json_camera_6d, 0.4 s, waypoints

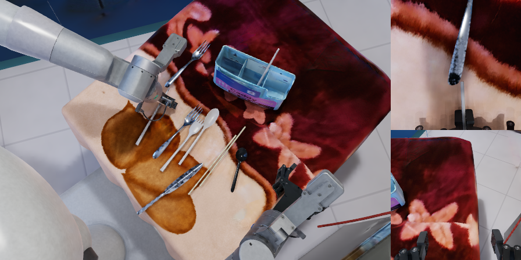R 214 104 787, 56 -40 73, 72 67 -18, 70. L -89 -81 1081, 11 8 99, 89 43 -13, 3. Camera 1020, 0 -29 -96
{"right": {"position": [0.214, 0.104, 0.787], "rotation": [0.416, -0.621, -0.665, 0.718, 0.672, -0.179], "gripper": 0.070}, "left": {"position": [-0.089, -0.081, 1.081], "rotation": [0.436, -0.900, 0.021, 0.893, 0.430, -0.130], "gripper": 0.003}}

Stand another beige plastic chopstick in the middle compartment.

{"right": {"position": [0.214, 0.104, 0.787], "rotation": [0.416, -0.621, -0.665, 0.718, 0.672, -0.179], "gripper": 0.070}, "left": {"position": [-0.089, -0.093, 1.043], "rotation": [0.437, -0.899, 0.021, 0.893, 0.431, -0.129], "gripper": 0.000}}
